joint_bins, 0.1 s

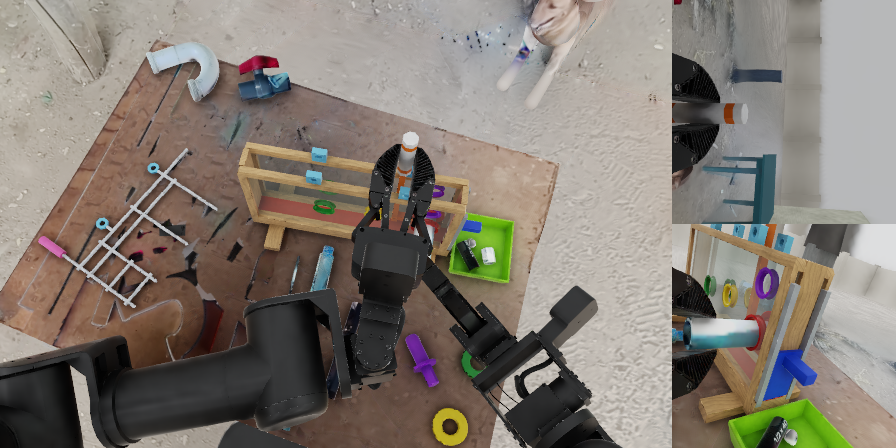R joints -17 -45 55 -103 -105 3 -1, 437 -15 91, 58 74 -34, 8 -46 -88, 28. L joints -14 20 -55 -112 19 10 69, 497 53 254, 98 18 0, 18 -98 1, 18. Camera 151 5 845, 37 15 -92, 37 -93 0

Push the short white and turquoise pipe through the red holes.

128 128 128 129 128 128 128 0 128 128 128 128 128 128 128 0
